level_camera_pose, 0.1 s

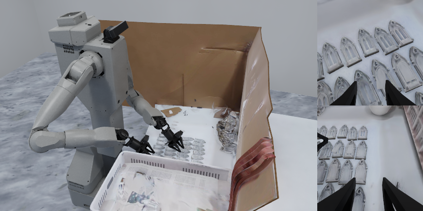R -39 1181 1215, 84 50 -18, -26 9 -96, 36. L 141 1236 1321, 64 64 -43, -62 9 -78, 37. Camera 1306, 0 56 83, 100 0 0
R490795554584550482474509404036 L535809580564564457438509422037

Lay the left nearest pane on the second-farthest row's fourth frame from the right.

R490795554584550482474509404037 L536807582564564457438510422037
